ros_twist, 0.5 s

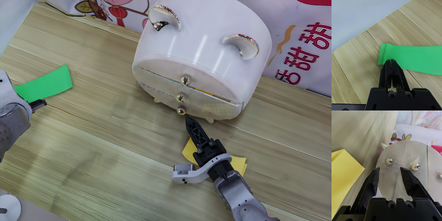R 318 44 64, 63 75 -22, 1 27 96, 45. L 238 449 15, 40 53 -75, 78 -62 -2, 0. Camera 110 16 711, 32 13 -94, 39 -92 0

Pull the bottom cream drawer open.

right_twist: {linear: {x: 0.000, y: 0.000, z: 0.000}, angular: {x: 0.00, y: 0.00, z: 0.00}}
right_gripper: {position: 0.046}
left_twist: {linear: {x: -0.042, y: -0.060, z: 0.000}, angular: {x: -0.01, y: 0.00, z: -0.01}}
left_gripper: {position: 0.000}
